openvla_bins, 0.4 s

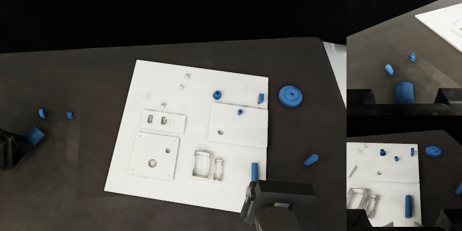R 185 171 668, 5 -58 81, 100 8 -1, 33. L -371 70 745, 50 -41 76, 81 54 -24, 29. Camera 735, 1 -42 -91

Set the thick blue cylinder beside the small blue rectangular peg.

128 128 128 129 128 127 119 128 128 128 128 128 128 77
